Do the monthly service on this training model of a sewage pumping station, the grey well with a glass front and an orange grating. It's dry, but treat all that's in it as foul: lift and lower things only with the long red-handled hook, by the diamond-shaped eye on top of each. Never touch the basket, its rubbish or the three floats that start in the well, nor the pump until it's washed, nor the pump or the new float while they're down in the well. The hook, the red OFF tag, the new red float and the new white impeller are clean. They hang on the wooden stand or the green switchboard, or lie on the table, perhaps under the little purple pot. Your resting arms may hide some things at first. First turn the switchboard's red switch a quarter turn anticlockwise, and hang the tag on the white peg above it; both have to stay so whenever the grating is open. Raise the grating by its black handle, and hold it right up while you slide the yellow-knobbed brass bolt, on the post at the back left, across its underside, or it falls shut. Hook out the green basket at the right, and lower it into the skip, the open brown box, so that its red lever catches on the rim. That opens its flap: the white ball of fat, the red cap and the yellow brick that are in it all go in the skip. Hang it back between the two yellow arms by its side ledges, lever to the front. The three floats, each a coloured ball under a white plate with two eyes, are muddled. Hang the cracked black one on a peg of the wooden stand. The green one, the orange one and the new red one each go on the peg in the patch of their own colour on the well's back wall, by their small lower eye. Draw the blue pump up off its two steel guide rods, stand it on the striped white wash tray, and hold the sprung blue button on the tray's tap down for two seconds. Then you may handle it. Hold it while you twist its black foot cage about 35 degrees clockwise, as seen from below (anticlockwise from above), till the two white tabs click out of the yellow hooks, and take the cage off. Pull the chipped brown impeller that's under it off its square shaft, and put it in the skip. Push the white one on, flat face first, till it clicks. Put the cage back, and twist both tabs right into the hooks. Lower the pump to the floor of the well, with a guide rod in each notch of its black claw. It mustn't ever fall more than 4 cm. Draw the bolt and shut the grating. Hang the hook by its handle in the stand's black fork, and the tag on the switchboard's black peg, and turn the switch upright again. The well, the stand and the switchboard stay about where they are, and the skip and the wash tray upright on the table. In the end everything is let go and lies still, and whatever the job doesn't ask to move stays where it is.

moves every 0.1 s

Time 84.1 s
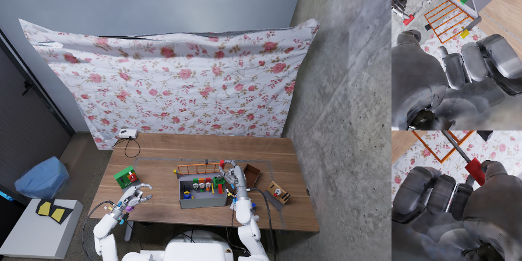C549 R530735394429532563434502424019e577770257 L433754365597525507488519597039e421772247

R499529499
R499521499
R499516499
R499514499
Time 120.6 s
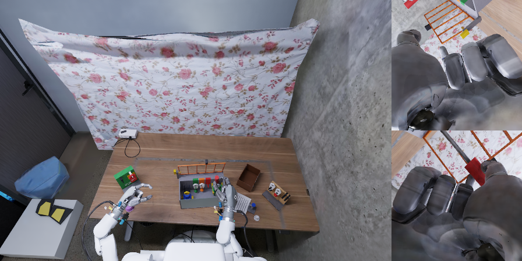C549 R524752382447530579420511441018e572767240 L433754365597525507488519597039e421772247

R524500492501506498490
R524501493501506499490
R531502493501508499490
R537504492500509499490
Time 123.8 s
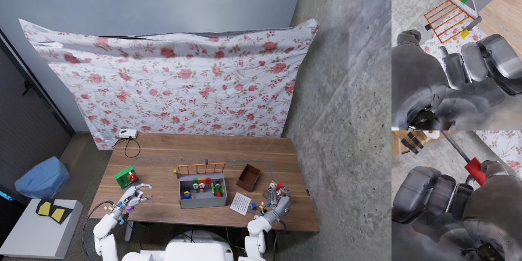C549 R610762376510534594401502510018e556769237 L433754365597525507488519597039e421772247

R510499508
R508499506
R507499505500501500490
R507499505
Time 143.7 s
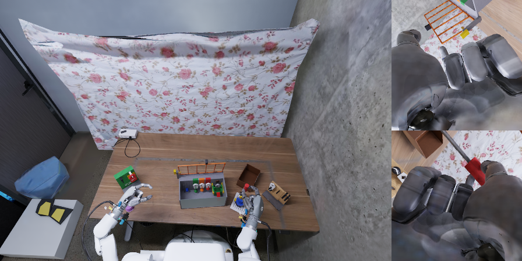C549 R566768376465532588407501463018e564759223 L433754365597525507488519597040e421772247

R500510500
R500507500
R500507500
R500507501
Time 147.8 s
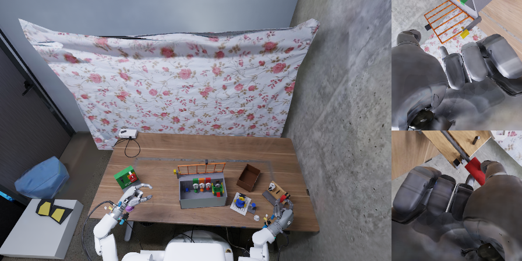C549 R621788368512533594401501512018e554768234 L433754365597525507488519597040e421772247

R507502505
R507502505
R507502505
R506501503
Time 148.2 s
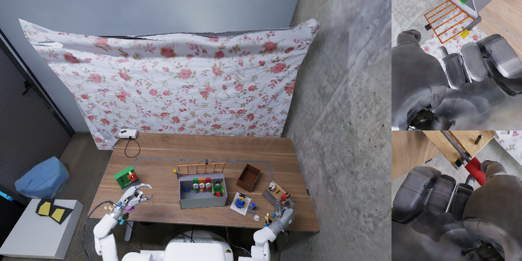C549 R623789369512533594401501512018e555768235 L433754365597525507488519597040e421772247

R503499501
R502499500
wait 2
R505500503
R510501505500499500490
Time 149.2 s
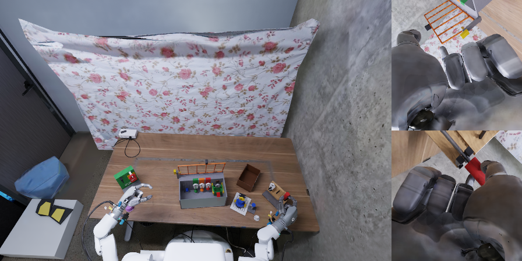C549 R628789373511533594401501511018e558770239 L433754365597525507488519597040e421772247

R507501505
R507500506
R506500504
R504503502
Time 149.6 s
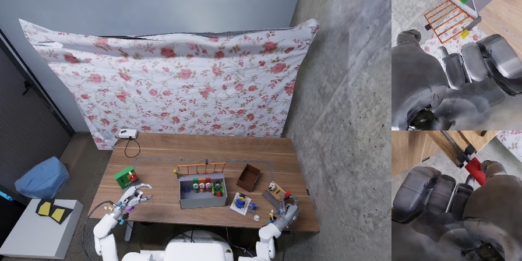C549 R630789374511533594401501511018e559770241 L433754365597525507488519597040e421772247

R502506501
R501507501
R501504500
hold
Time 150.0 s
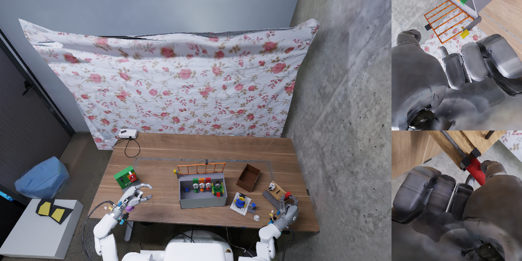C549 R631791374511533594401501511018e559771241 L433754365597525507488519597040e421772247

hold
hold
R500500500500500500540
R500500500500500500540
R500500500500500500533
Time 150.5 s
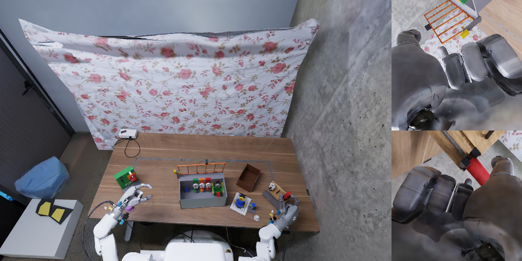C549 R631791374511533594401501511051e559771241 L433754365597525507488519597040e421772247

R500500500500500500510
hold
hold
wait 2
R499495486
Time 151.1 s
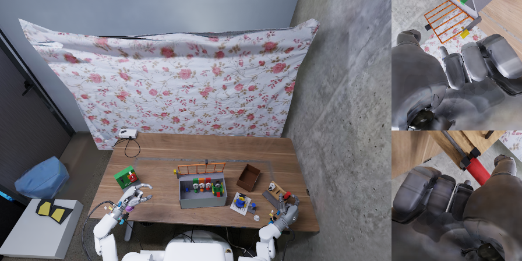C549 R631790374511532594401501511057e559770240 L433754365597525507488519597040e421772247

R497491472
R499494475
R496499480494495498500
R491499482489490496500
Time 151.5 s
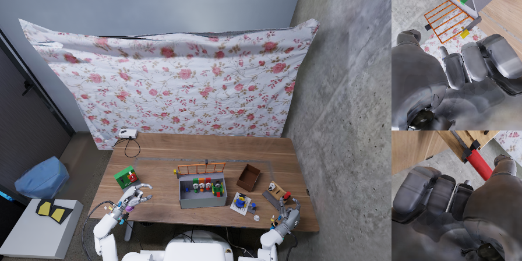C549 R628788366507536593400502506057e559766232 L433754365597525507488519597040e421772247

R483500483486488495500
R476503487486487495500
R468504491487487495500
R466506492488488495500
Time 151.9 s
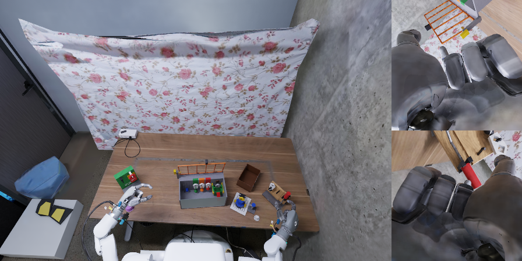C549 R618789363494553585401508488057e565757221 L433754365597525507488519597040e421772247

R469506494491491497500
R468507496492492498500
R464508496491492498500
R460508497491491498500
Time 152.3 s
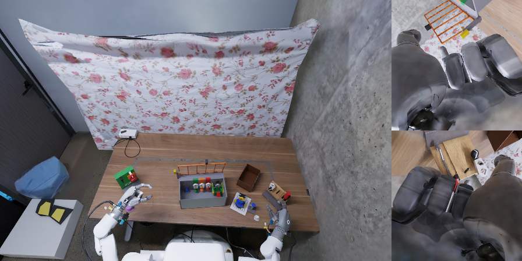C549 R606791362487563577403510476057e568753217 L433754365597525507488519597040e421772247

R473505497494493499500
R474506498494494500500
R469508497492493499500
R461508498492491499500
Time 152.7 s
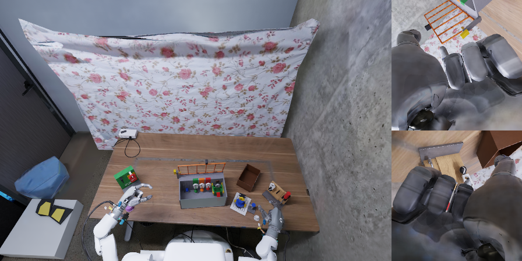C549 R594794362481570569406508466057e571750216 L433754365597525507488519597040e421772247

R473506499495494499500
R474508499494494499500
R473510498492493499500
R471508499493493500500
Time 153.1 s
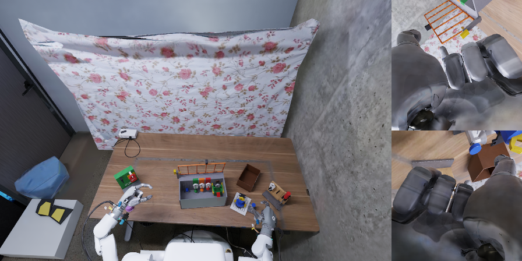C549 R585797361477575561409506458057e574749217 L433754365597525507488519597040e421772247

R477505500495494500500
R485503501497496500500
R491506501497497500500
R494509500497497500500
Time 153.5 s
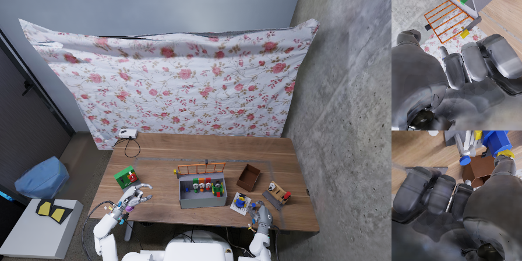C549 R579799362473579556412503453057e577749218 L433754365597525507488519597040e421772247

R495509500497498500500
R496509500497498500500
R496508500497498500500
R497507500
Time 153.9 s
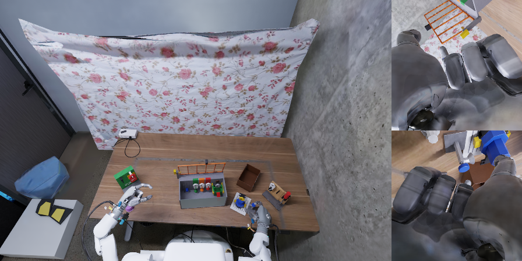C549 R577802362471581552413501450057e579750220 L433754365597525507488519597040e421772247

R496507500498498500500
R496507500
R498504500
hold
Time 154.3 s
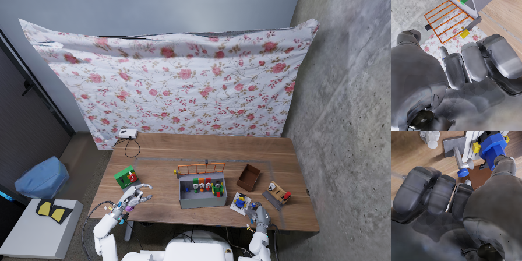C549 R576804362471582550414500449057e580750221 L433754365597525507488519597040e421772247

hold
hold
R500505500
R500508499
R500510499
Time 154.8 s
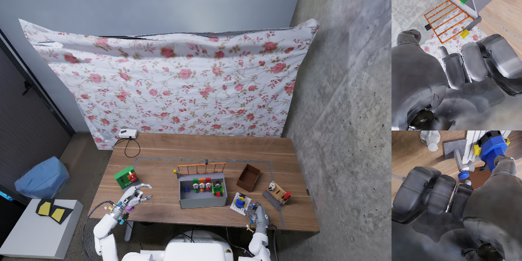C549 R576806362470582550414501448057e580750221 L433754365597525507488519597040e421772247

R500509499
R501506499
R501506499
R501507500
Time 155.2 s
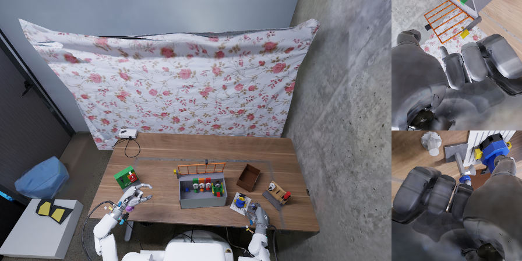C549 R576808361470581550414501448057e579750221 L433754365597525507488519597040e421772247

R500508500
R500505499
R500503499
R500502499
R500502499
R500502499
R500502499
R500502499
R501502499
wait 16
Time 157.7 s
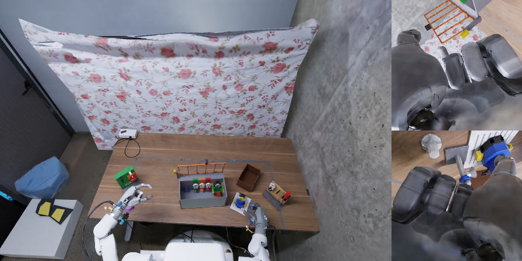C549 R576810362470581550414501448057e579751221 L433754365597525507488519597040e421772247

R501486498498499499481
R502472497497498497481
R505474496495495493492
R508482496493492489500
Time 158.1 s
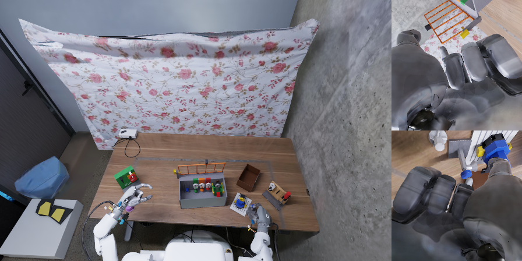C549 R578805359473587541416500445040e584747222 L433754365597525507488519597040e421772247

R512492496492490488500
R512497497493490488500
R514503496492490488500
R513507497492489489500
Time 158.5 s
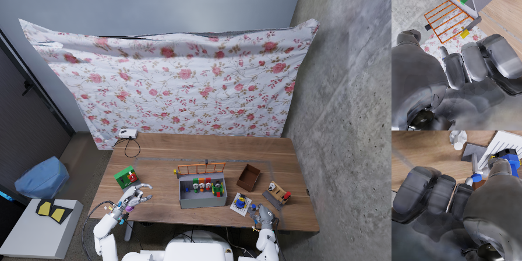C549 R583807356482595526425503434040e596740226 L433754365597525507488519597040e421772247

R513508498492489489500
R511507500492490490500
R506503502495493493500
R504502503496493493500
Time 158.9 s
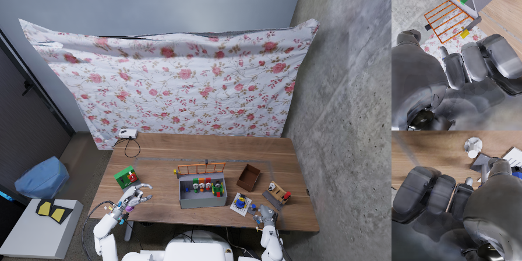C549 R587811354490599513433503426040e603734232 L433754365597525507488519597040e421772247

R503503502496493494500
R503503503496494494500
R501501503497495495500
R500500504497494495500
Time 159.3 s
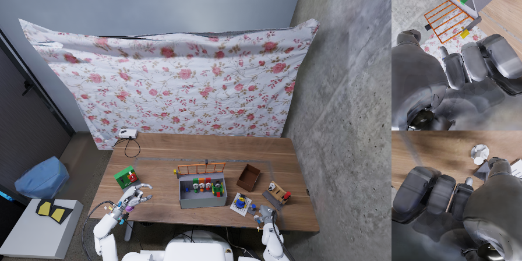C549 R589814354497600505438501422040e608731237 L433754365597525507488519597040e421772247

R499501504496493495500
R500501505495492494500
R499499506497494496500
R499496507500496498500
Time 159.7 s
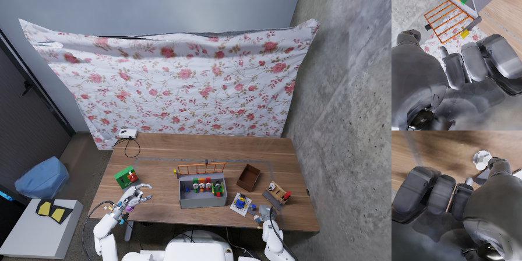C549 R590816353502600497443499418040e611728242 L433754365597525507488519597040e421772247

R497495505
R496495504
R495497503
R495497504
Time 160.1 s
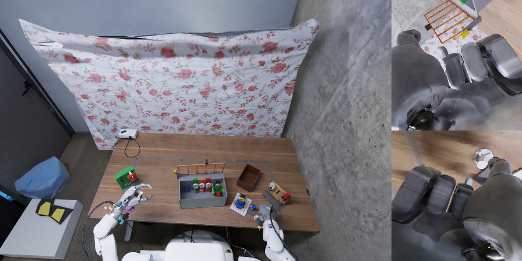C549 R591816354502600497444499417040e611728242 L433754365597525507488519597040e421772247

R496497503
R498497503
R499498502
hold
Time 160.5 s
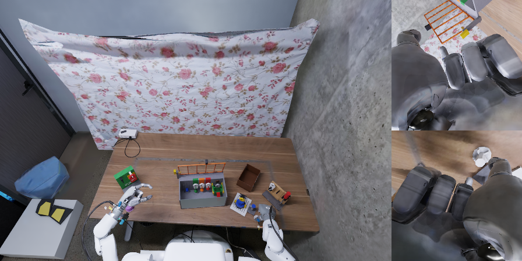C549 R590815354502600498445499416040e611728243 L433754365597525507488519597040e421772247

hold
R500506500
R500511500500499500500
R499515498
R499513498499499500500
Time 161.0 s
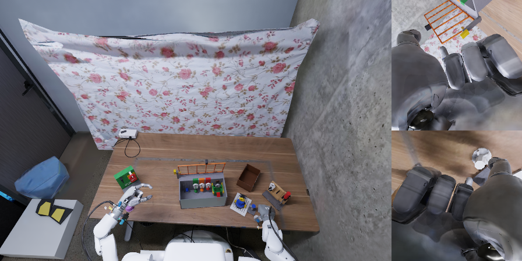C549 R590818355503600499446500416040e611729243 L433754365597525507488519597040e421772247

R499511499
R500510499
R500509499
R500510498
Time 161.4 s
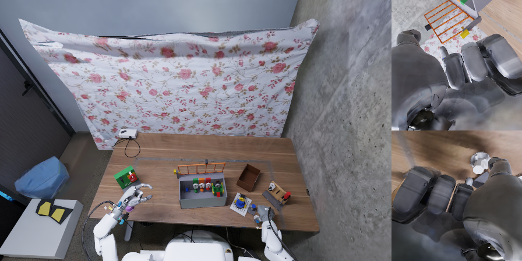C549 R590821355503600498446500416040e611730244 L433754365597525507488519597040e421772247

R500508499
R500505498
R499503499
R499502499
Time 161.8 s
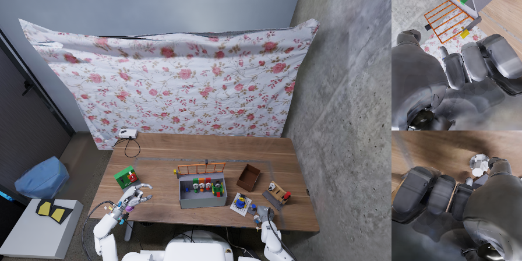C549 R589823355503600498446500416040e611731245 L433754365597525507488519597040e421772247

R500502499
R500501499
R500501499
R500501499
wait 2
R500501498500499500460
R500501498500499500460
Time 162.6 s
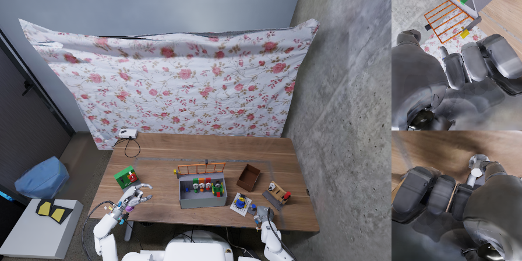C549 R589823355502600498447500415014e611731245 L433754365597525507488519597040e421772247

R501501498500500500489
R501501499500500500489
R501501499500500500489
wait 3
R501486499
R500470499501500499490
